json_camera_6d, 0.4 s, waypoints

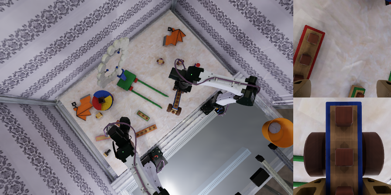R 218 -56 844, 0 24 97, 93 35 -9, 31. L -151 168 831, -20 -38 90, 20 -92 -35, 66. Camera 950, -1 -11 -99
{"right": {"position": [0.218, -0.056, 0.844], "rotation": [0.362, -0.905, 0.223, 0.932, 0.350, -0.091], "gripper": 0.031}, "left": {"position": [-0.151, 0.168, 0.831], "rotation": [-0.959, -0.108, -0.261, 0.197, -0.917, -0.347], "gripper": 0.066}}

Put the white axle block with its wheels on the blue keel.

{"right": {"position": [0.246, -0.061, 0.863], "rotation": [0.320, -0.942, -0.100, 0.938, 0.329, -0.105], "gripper": 0.000}, "left": {"position": [-0.184, 0.198, 0.835], "rotation": [-0.987, -0.019, -0.162, 0.055, -0.973, -0.222], "gripper": 0.065}}
